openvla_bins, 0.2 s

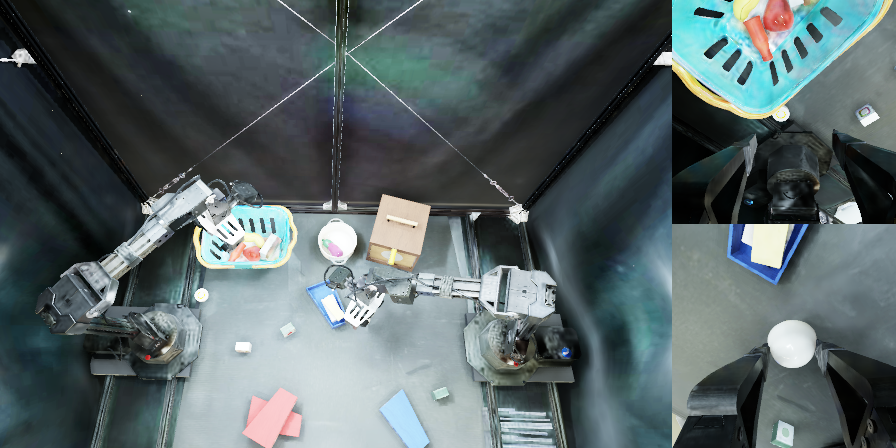R 76 253 1173, -8 56 83, 60 -64 48, 35. L -288 44 1083, -4 47 88, 74 60 -29, 62. Camera 1252, 2 -43 -90

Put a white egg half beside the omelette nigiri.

113 115 130 124 133 144 117 128 128 128 128 128 128 254
